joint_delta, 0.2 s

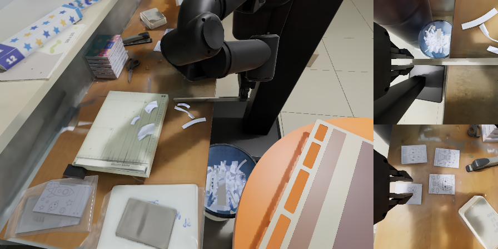R joints 69 -94 -47 -142 -143 28 -61, 243 -236 97, 10 11 -99, 1 -99 -11, 34. L joints 83 120 -37 -155 78 -45 60, -34 287 21, -2 3 -100, 10 -99 -3, 17. Camera 76 841 620, 14 -54 -83, -99 -15 -7

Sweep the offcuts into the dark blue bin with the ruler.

R500500500500500500500501 L496505494498514490489494
